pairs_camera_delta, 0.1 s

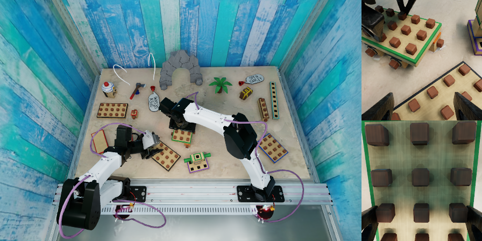R 15 30 989, 9 24 97, 98 16 -13, 77. L -102 113 934, 81 -3 59, 32 86 -39, 59. Camera 943, -2 -49 -87

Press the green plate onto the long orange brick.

R: position x=+3 y=+9 z=+5 rotation rx=-0.9 ry=-1.8 rz=+1.0 grip=-41 | L: position x=+0 y=+0 z=+0 grip=+1
